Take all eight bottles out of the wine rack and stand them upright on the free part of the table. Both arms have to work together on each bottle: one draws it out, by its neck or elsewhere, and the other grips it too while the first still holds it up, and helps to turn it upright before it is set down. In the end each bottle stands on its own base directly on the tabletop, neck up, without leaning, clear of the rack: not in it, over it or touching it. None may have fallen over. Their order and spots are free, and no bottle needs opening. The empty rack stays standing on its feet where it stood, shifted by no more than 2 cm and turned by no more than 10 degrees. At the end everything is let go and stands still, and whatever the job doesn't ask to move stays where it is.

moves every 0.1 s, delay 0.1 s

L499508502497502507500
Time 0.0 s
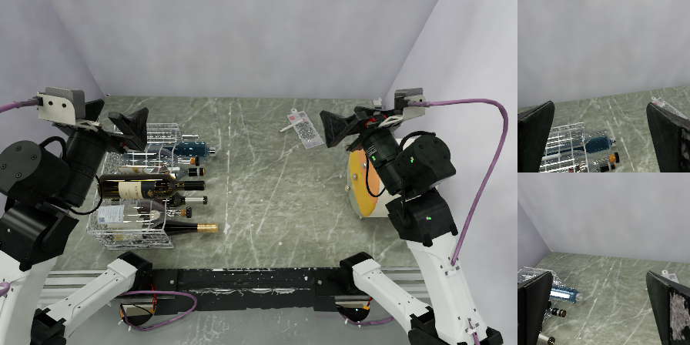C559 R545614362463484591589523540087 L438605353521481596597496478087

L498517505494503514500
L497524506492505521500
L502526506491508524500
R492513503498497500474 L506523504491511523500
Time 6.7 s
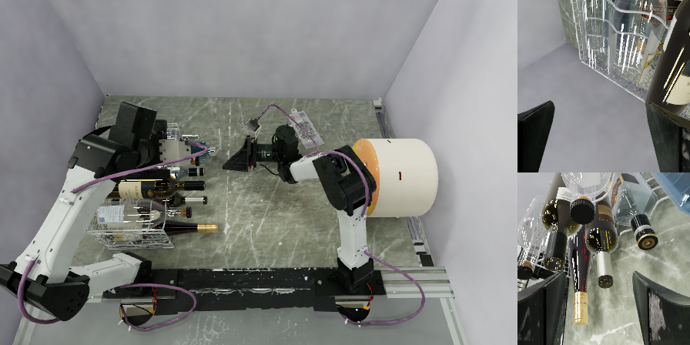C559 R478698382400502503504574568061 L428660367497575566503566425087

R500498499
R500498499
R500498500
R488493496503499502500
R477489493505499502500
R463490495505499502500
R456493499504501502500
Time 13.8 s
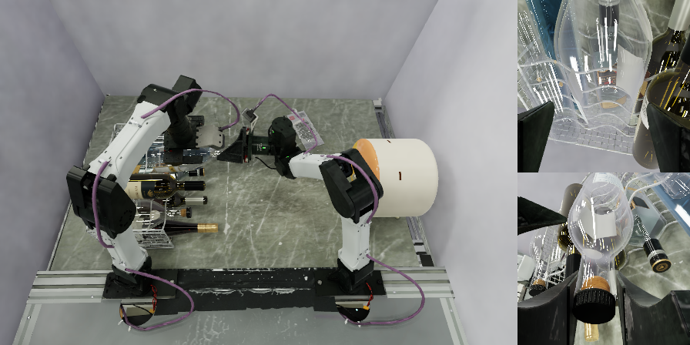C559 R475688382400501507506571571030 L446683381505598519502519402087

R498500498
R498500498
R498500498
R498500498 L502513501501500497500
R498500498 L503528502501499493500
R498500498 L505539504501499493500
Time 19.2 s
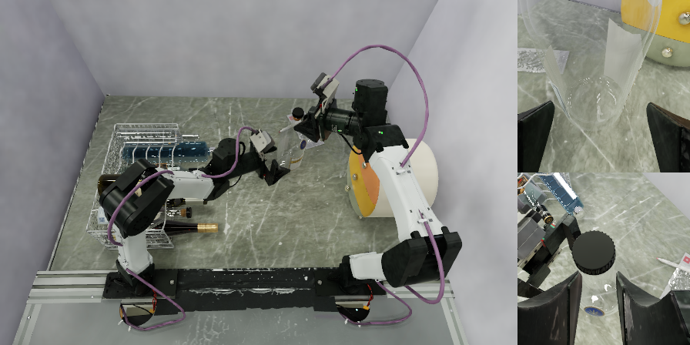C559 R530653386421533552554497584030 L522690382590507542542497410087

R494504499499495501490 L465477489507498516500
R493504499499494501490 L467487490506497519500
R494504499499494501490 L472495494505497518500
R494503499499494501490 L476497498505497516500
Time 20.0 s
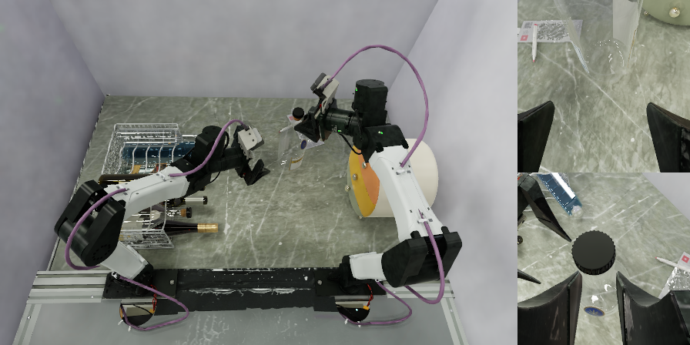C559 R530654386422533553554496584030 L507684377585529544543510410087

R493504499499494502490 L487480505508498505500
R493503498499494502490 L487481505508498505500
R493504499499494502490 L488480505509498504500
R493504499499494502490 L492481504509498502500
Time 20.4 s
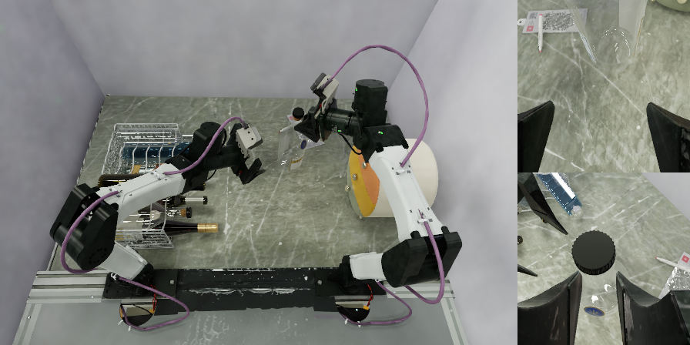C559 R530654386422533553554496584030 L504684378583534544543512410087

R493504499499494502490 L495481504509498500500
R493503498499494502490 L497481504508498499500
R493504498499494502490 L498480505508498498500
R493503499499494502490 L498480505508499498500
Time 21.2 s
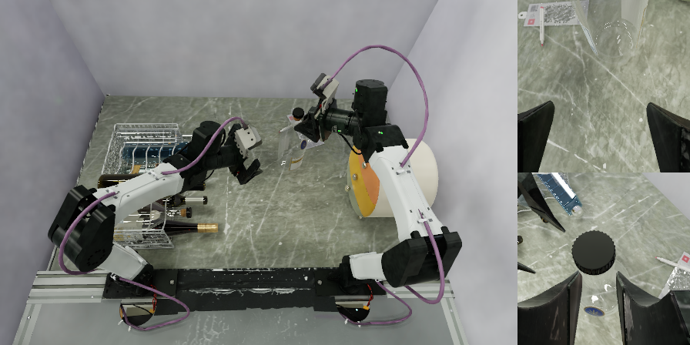C559 R530654386422533552554496584030 L503684377582537544542514410087

R493503499499495502490 L499478505509499497500
R494503499499495501490 L499478505509499497500
R494503500499495501490 L499478505509499497500
R494503500499495501490 L499478505509499497500
R494503500499495502490 L499478505509499497500
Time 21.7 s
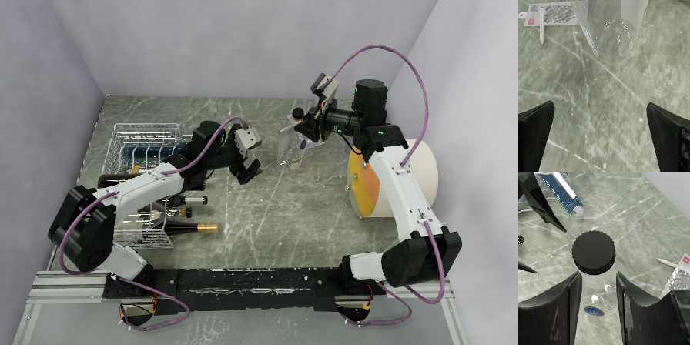C559 R530654385421533552554496584030 L503684377582537544542514410087

R494503499499495502490 L499480505508498497500
R494503499499496502490 L500484505507498497500
R494503500499496502490 L501490504504499498500
R494503500499496502490 L502496503
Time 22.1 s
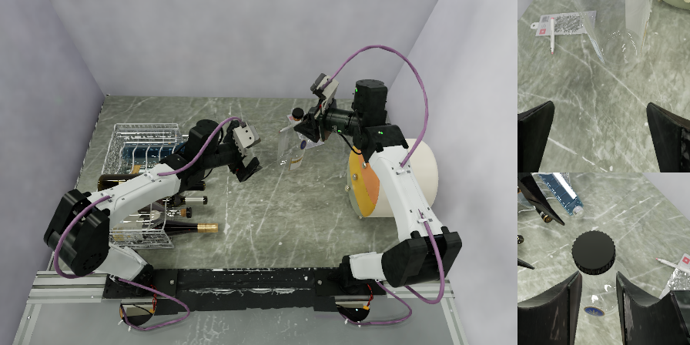C559 R529654385421533552554496584030 L502680378582533547543518412087

R494503500499496502490 L502498502
R494502500499496502490 L502498502
R494503500499496502490 L502498502
R495503500498496502490 L502498502
R495503500498496502490 L502498502
R495503499498496502490 L501498502
R494502499498496502490
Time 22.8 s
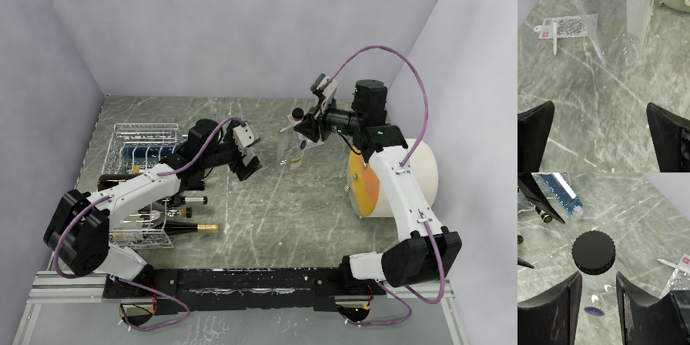C559 R529654386421533552554496584030 L503678378582531548544519412087

R494503499498496502490
R494503499498496502490 L500503500
R494502499498496502490 L500503500
R501500505499498501490 L497499500501499504500
R507498510500500500490 L494496499501498508500
R514497521500502500490 L483490499502497515500
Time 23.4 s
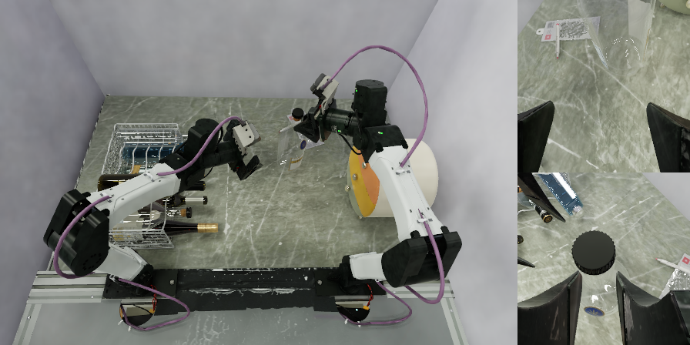C559 R530654386421533552554496584030 L503677379582531549544521413087

R520495531500504501490 L473488497502496521500
R523493539500506501490 L463493496501496524500
R523490542501508501490 L458500496499496525500
R521488540503508502490 L455509498497496525500
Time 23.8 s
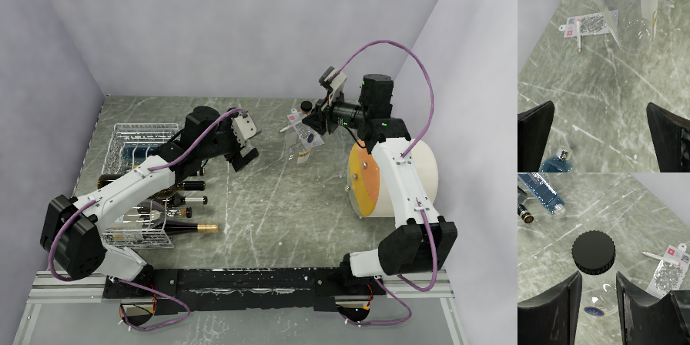C559 R538655396426534559561497579030 L496668381575539554543534416087

R522486541504511502490 L450515500496496525500
R524485544505515502490 L447515501497496525500
R525484545505516502490 L448514500497497523500
R525482545505518503490 L448512500498498522500
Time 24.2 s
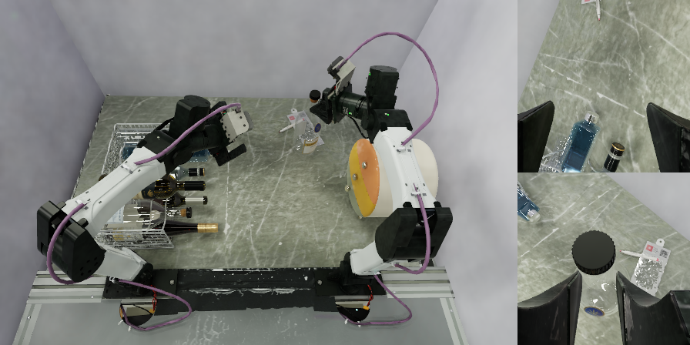C559 R544654406434534567570495571030 L483668385562552559540543419087

R525481544506519503490 L449511500498498521500
R525481542506519503490 L449511501498498520500
R525480540507519503490 L450512501498498520500
R526478540507520503490 L450512501498499519500
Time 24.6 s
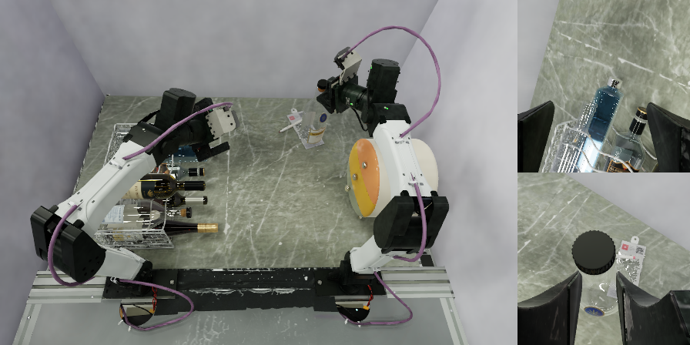C559 R550654414444533576580495560030 L470668388551560562536550422087

R526477539508520503490 L451513501498499519500
R526476539508521504490 L451514501499499518500
R525475538509521504490 L451515502499499518500
R525475537509521504490 L453516501499499518500
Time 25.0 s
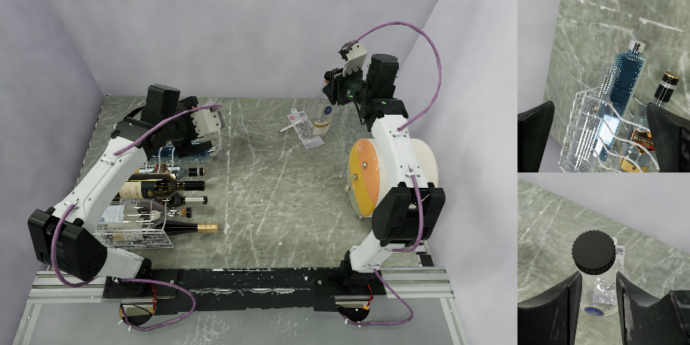C559 R557654424460532586590495544030 L454670392538566565530558424087

R524475536509521504490 L453521501498499519500
R523474535510521504490 L454526499497499519500
R523473533510521504490 L455530498496499519500
R523473532510522504490 L455537497496498520500
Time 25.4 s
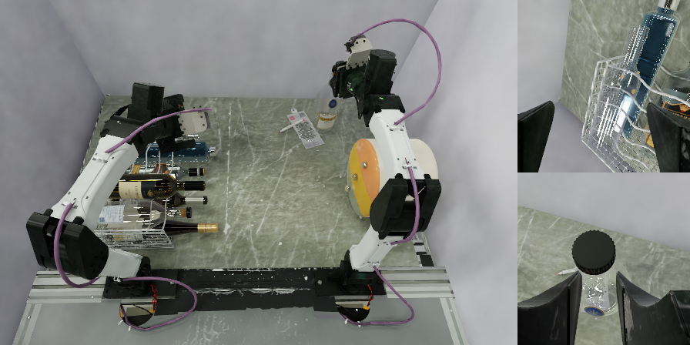C559 R564655431476531592596496527030 L440672395525568569522565427087

R522472532511522504490 L456537498497498520500
R519472530511521504490 L459536499498498519500
R518473530511522504490 L461536499499498519500
R519473529511523504490 L463538499501498520500
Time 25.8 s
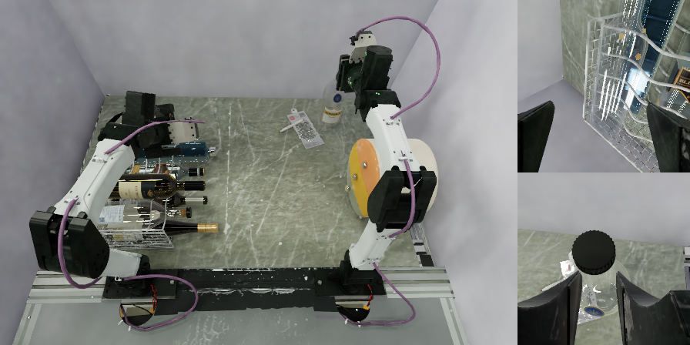C559 R569655437492531595600496509030 L427680396510572569513568427087

R517473526511521504490 L469536498501498518500
R519475526511524504490 L479526497500499513500
R522477527510526505490 L488512498500499508500
R524479528510529505490 L495507498500499504500
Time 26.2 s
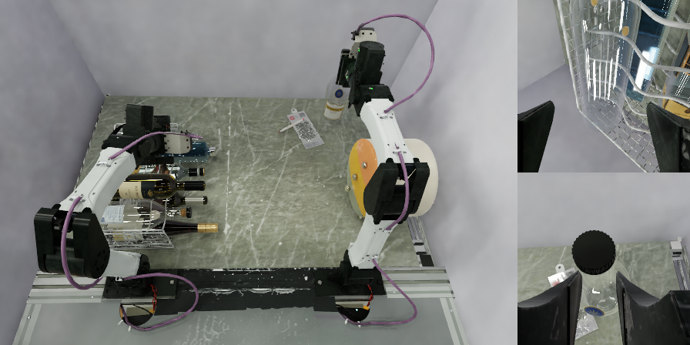C559 R573656443507530595600497494030 L421687396500572570504570428087

R525484527509531505490 L497510495498499502500
R525493522507532505490 L498512493497500501500
R526501519505533505490 L499514492496500501500
R522510514504527504490 L499514491496500501500
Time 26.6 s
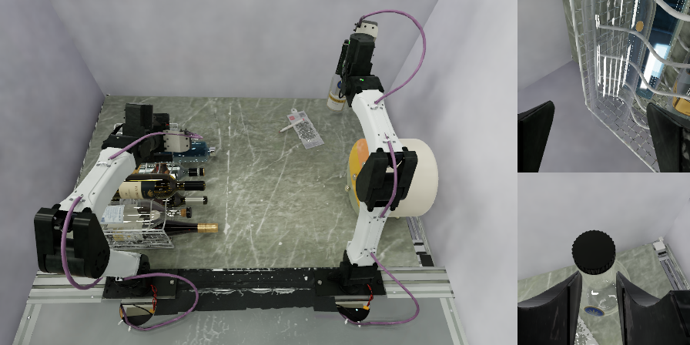C559 R579656452531527591595500467030 L420685398499570572503572431087

R519516511504520503490 L499515491496500501500
R514514505504514502490 L499515491495500501500
R510509503506510501490 L499515491495499501500
R507508504507508501490 L499516490495499500500
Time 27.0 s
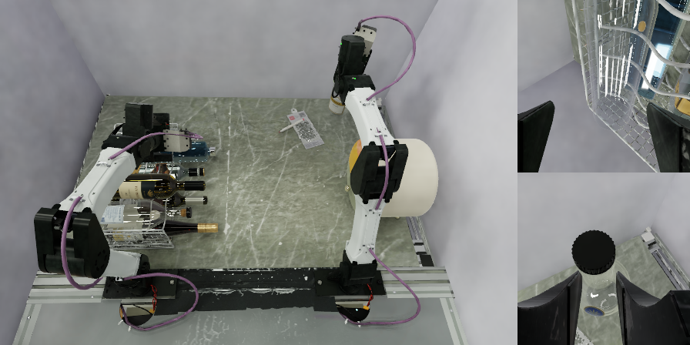C559 R582663454542529586590500456030 L420685398499569572502572431087

R506508504507507501490 L499516490495499500500
R505505503507506501490 L499516490495500500500
R505501504508506501490 L499516490495500500500
R504508503505505501490 L499516490495500500500
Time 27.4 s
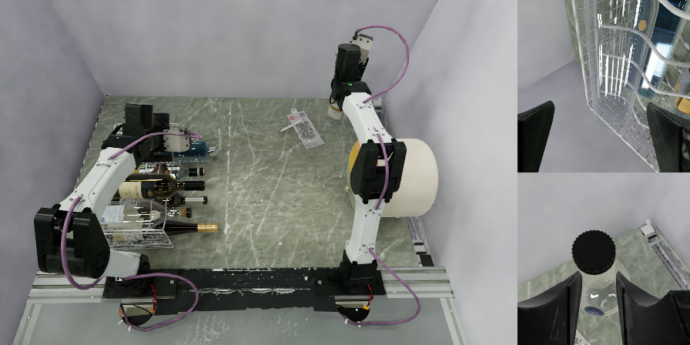C559 R582670454542530585590499456030 L420685398498569572502572431087

R503515502502504501490 L499516490495500500500
R501522500498503501490 L499516490495500500500
R500525499496503501490 L499514491495500500500
R499525499495502501490 L499511492496499500500
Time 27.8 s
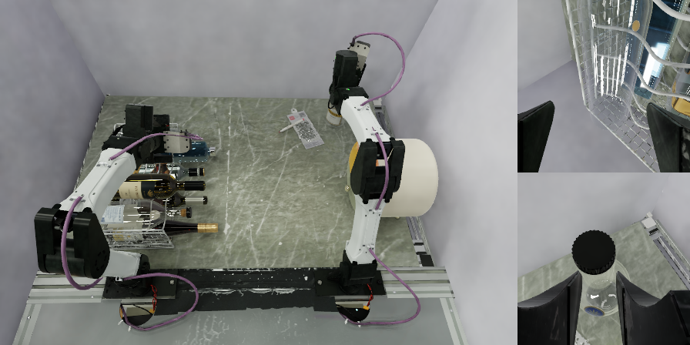C559 R582677453542533584590498456030 L420686397498570571502572430087

R500520500496502501490 L499511492496499500500
R499522499495502501490 L499511492496499500500
R500524498494502500490 L499511493496500500500
R499527497493501500490 L500511493496500500500
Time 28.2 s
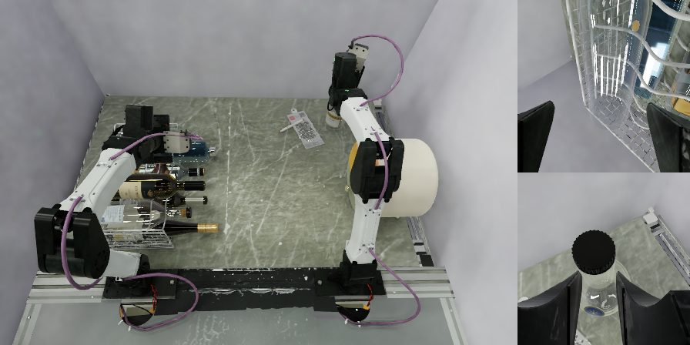C559 R582678453542534584590497456030 L420686397498570571502571430087

R499530497492501500490 L500510493496500500500
R499533496491501500490 L499510493496500500500
R498536496490501500490 L499510493497500500500
R498539495489501500490 L499510493497500500500
R498541494488500500490 L499509493497500500500
R498541494488500500490 L500507495
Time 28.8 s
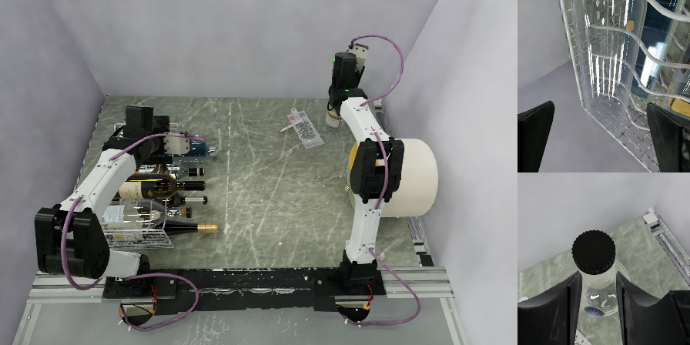C559 R582678453542534584590497456030 L420687397498571571502571430087

R498541494488501500490 L499507495
R498541494488501500490 L499507495
R499540494488501500490 L499507495
R498540494488501500490 L499507495
R498540494488501500490 L499507495
R499541494488501500490 L499506496
R498540494488501500490 L500504497
R498541494488501500490 L500502498
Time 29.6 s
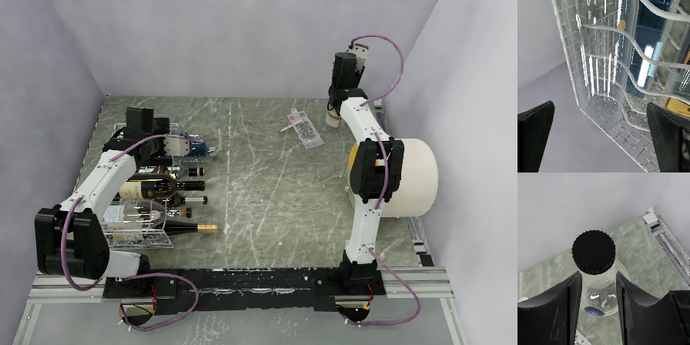C559 R582678453542534584590497456030 L419689396498571570502570429087

R498541494488501500490 L500501498
R498541494488501500490 L500502498
R498541494488501500490 L500502498
R498541494488501500490 L500502498
R499540494488501500490 L500502498
R498539494488501500490 L500502498
R498538494488500500490 L500502498
R498538494488500500490 L500502499
R498538494488500500490
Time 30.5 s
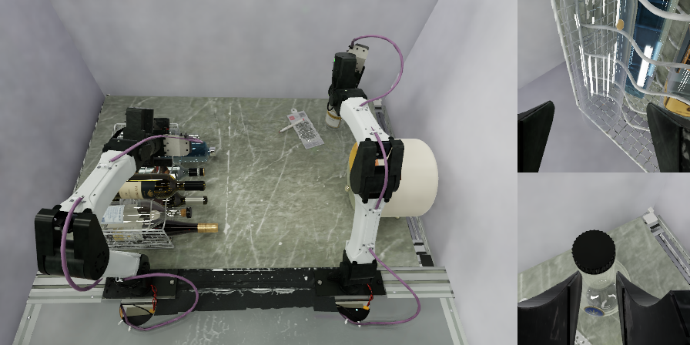C559 R582678454543533584589498455030 L419689396498572570502570429087

R498538494488500500490
R498538494488500500490
R498538494488500500490
R498538494488500500490
R498538494488500500490
R498537494488499500490
R498537493487499499490
R497536492487498499490
